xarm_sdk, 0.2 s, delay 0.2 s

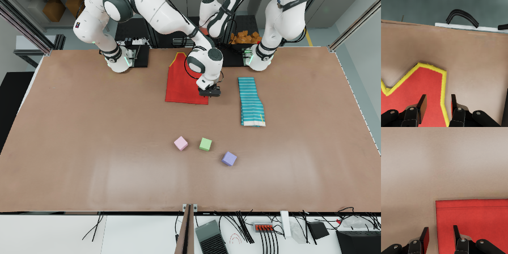R 290 130 61, 0 -1 -100, -5 -100 1, 40. L -83 111 63, 0 0 -100, -8 100 0, 39. Camera 824 29 937, -33 -2 -94, 0 100 -2
right.set_servo_cartesian([290.2, 130.2, 61.2, 179.6, -0.2, -3.0])
right.set_gripper_position(379)
left.set_servo_cartesian([-83.4, 111.4, 63.2, -180.0, -0.1, -175.2])
left.set_gripper_position(376)

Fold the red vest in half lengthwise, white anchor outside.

right.set_servo_cartesian([287.6, 130.9, 43.4, 179.7, -0.2, -2.9])
right.set_gripper_position(383)
left.set_servo_cartesian([-82.5, 114.8, 45.0, -180.1, -0.1, -177.3])
left.set_gripper_position(380)
